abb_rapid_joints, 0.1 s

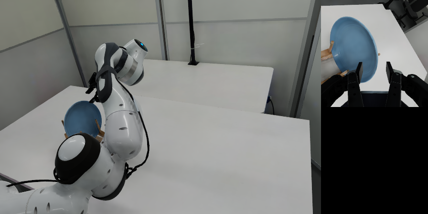R joints -59 78 103 -89 -26 89 -120, 570 158 260, -31 73 -61, 47 68 56, 49. Camera -11 -626 736, 69 49 -54, 50 -85 -13
MoveAbsJ [-58.8,77.5,103.3,-88.8,-26.3,89.3,-120.4], vmax, fine, tool0;
g_MoveTo 48.8;

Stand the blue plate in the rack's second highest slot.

MoveAbsJ [-56.5,75.6,104.0,-81.8,-25.8,84.1,-121.9], vmax, fine, tool0;
g_MoveTo 48.9;
